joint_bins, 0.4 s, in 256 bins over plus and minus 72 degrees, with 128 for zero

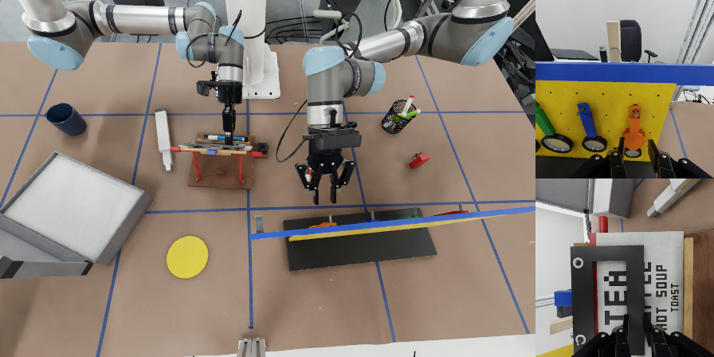R joints 6 -57 102 -93 39 182, 401 -65 120, 81 -7 -59, -58 6 -81, 26. L joints -37 -126 -98 -105 -68 293, 656 177 246, 77 4 -64, 5 -100 0, 40. Camera 849 3 804, -41 7 -91, 6 100 5

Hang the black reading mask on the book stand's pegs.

129 118 150 125 138 117 133 128 128 128 128 128 128 116
